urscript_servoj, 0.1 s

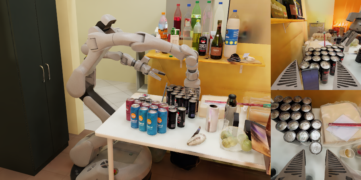R joints 52 -7 -131 -47 71 -19 59, 630 34 170, 1 40 -92, 100 -2 0, 69. L joints 127 -4 -9 -164 -4 18 -6, 347 268 218, 93 2 -36, 1 -100 -2, 119. Base. Camera 859 -1686 837, -33 88 -34, 94 35 0
servoj([0.9028, -0.1173, -2.2907, -0.8262, 1.2476, -0.3230, 1.0236]) # right
rq_move(109) # right
servoj([2.2246, -0.0710, -0.1552, -2.8667, -0.0752, 0.3084, -0.1044]) # left
rq_move(3) # left
set_base([0.000, 0.000, 0.0000])

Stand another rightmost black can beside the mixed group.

servoj([0.8860, -0.1000, -2.2885, -0.7857, 1.2394, -0.3003, 1.0453]) # right
rq_move(107) # right
set_base([0.000, 0.000, 0.0003])
